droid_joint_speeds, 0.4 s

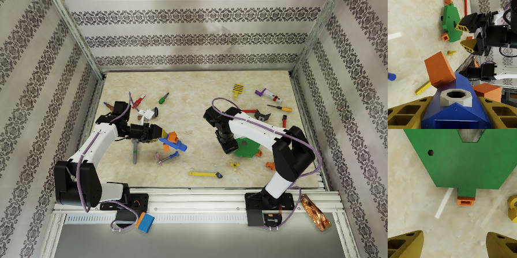R joints 41 95 67 -62 9 108, 236 -135 95, 11 -11 -99, -91 -40 -6, 56. L joints -3 75 51 -51 64 -4, 222 137 198, 3 -90 -43, -21 -42 88, 38. Camera -173 -11 966, 49 2 -87, 0 -100 -2

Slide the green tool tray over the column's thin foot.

[-0.01, 0.00, 0.00, -0.01, -0.01, -0.01, 0.40, 0.00, 0.00, 0.00, 0.00, 0.00, 0.00, 1.00]
